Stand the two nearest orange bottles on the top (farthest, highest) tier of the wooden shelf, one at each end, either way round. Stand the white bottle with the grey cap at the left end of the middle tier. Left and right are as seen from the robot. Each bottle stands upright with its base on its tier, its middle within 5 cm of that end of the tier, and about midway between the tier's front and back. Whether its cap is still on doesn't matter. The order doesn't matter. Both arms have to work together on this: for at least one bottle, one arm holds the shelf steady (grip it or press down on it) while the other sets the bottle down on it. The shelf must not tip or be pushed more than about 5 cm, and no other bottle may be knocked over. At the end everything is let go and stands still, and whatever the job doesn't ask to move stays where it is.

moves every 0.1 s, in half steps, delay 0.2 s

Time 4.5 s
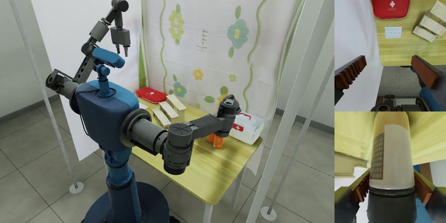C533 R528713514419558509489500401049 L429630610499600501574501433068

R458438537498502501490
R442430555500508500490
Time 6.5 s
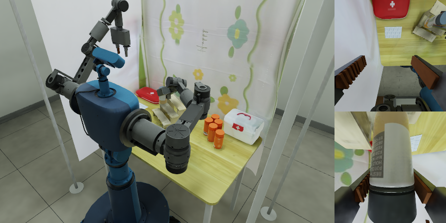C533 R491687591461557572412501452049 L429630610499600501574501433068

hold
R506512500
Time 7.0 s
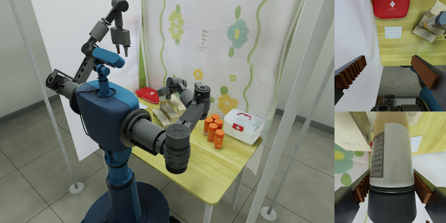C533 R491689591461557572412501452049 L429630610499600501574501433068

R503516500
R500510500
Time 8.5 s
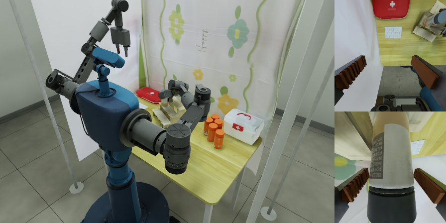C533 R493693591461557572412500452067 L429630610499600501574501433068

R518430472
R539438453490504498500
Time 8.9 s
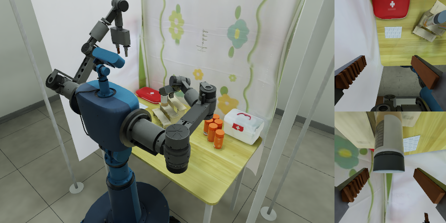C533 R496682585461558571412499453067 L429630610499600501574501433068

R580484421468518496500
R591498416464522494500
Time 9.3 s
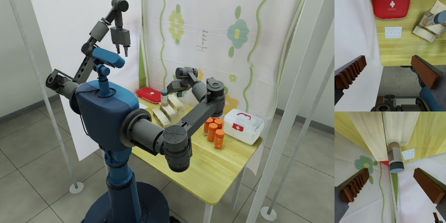C533 R511677569470574560407492464067 L429630610499600501574501433068

R604524413459530493500
R606528411459532493500
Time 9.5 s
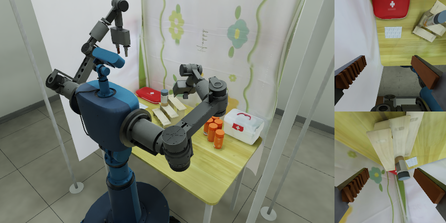C533 R521678559477583551404489474067 L429630610499600501574501433068

R603532411459532493500
R598536415462530493500
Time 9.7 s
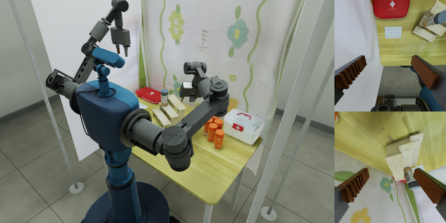C533 R532681550485591539401489487067 L429630610499600501574501433068

R592536420465530493500
R582534429469528495500
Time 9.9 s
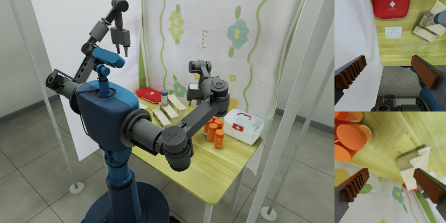C533 R543684540491596527400491501067 L429630610499600501574501433068

R573534437472524495500
R558530448478520496500
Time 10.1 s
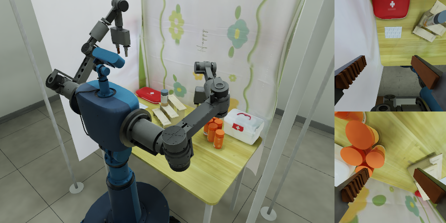C533 R554688532496599515401494513067 L429630610499600501574501433068

R546524458483518496500
R523514478490510498500
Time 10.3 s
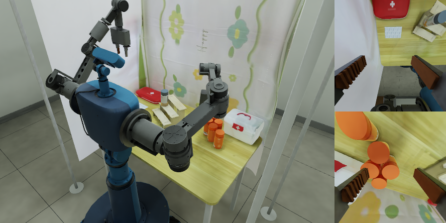C533 R561692525499600506403497522067 L429630610499600501574501433068

R505504496
hold
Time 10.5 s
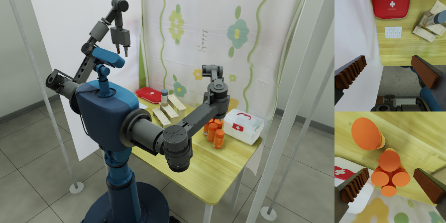C533 R565694522500600501404500528067 L429630610499600501574501433068

hold
hold
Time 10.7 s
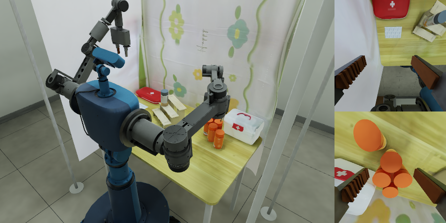C533 R566694521500600500404500528067 L429630610499600501574501433068

hold
R500522497
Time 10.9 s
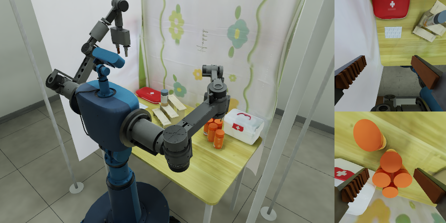C533 R566694521500600500404500528067 L429630610499600501574501433068

R499544496
R500558497
R499562498
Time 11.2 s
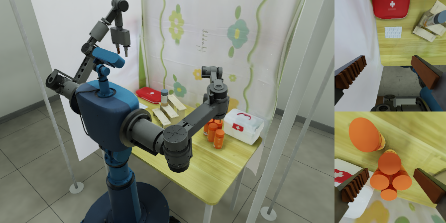C533 R565697521500600500404500528067 L429630610499600501574501433068

R499556498
R502548499
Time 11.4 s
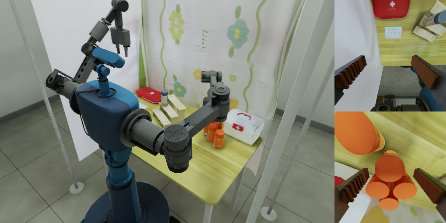C533 R565703521500600500404500528067 L429630610499600501574501433068

R502534499
R500522500
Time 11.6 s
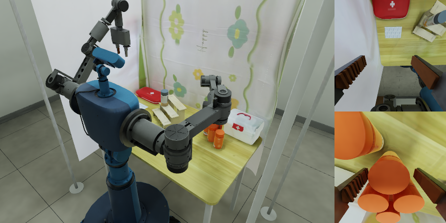C533 R565709521500600500404500528067 L429630610499600501574501433068

R500512500
hold
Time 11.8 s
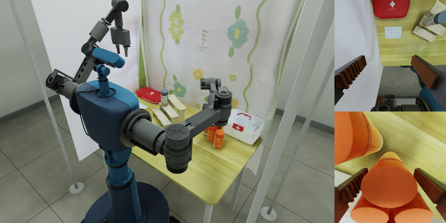C533 R565712521500600499404500528067 L429630610499600501574501433068

hold
hold
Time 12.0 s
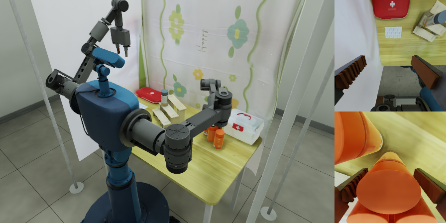C533 R565713521500600499404500528067 L429630610499600501574501433068

R500500500501500502474
R500500500501500502474
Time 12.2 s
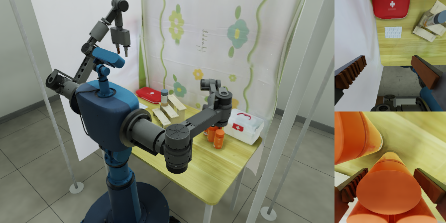C533 R565713521500600499404500528067 L429630610499600501574501433068

R500500500500500500492
R500500500500500500492
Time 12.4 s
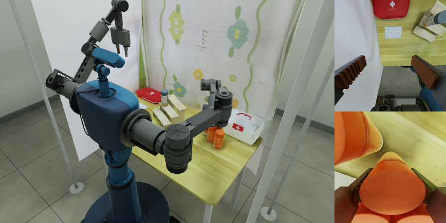C533 R565713521500600500404500528050 L429630610499600501574501433068

R500500500500500500492
R500484500
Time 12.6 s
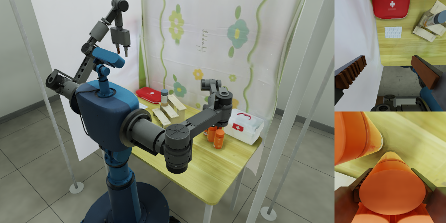C533 R565713521500600500404500528050 L429630610499600501574501433068

R500468500
R456444485498496501490
R410426469496492501490
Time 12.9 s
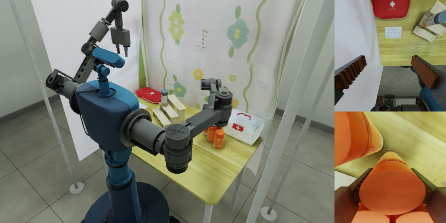C533 R565711521500600500404500528050 L429630610499600501574501433068

R399442481497492500490
R404468499503496500490
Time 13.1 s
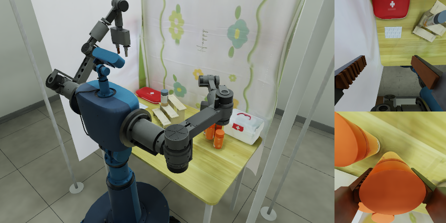C533 R558705519499600499404500527050 L429630610499600501574501433068

R408492510
R417508516502500499490
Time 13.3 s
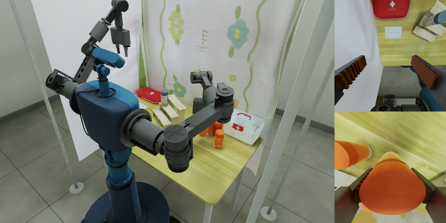C533 R548699517499600498403500525050 L429630610499600501574501433068

R427522523502502499490
R437530525502504499490
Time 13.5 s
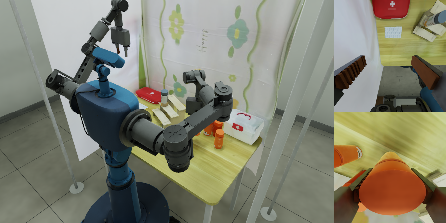C533 R538699519499600499403500525050 L429630610499600501574501433068

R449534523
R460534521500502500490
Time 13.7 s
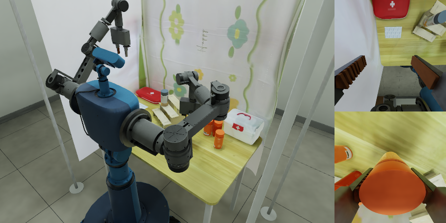C533 R531701521500600500403500526050 L429630610499600501574501433068

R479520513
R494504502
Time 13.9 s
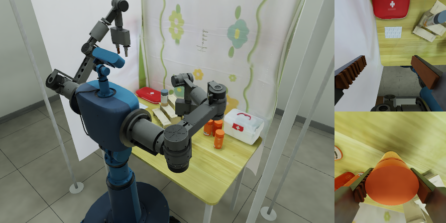C533 R526705524500600500404500527049 L429630610499600501574501433068

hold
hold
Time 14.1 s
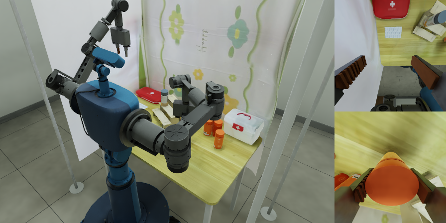C533 R524707524500600500404500527049 L429630610499600501574501433068

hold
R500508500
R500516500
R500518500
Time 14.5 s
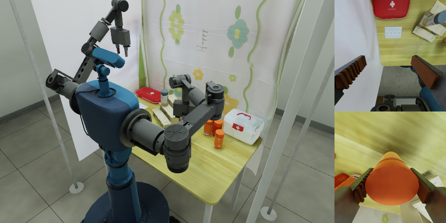C533 R524707525500600500404500528049 L429630610499600501574501433068

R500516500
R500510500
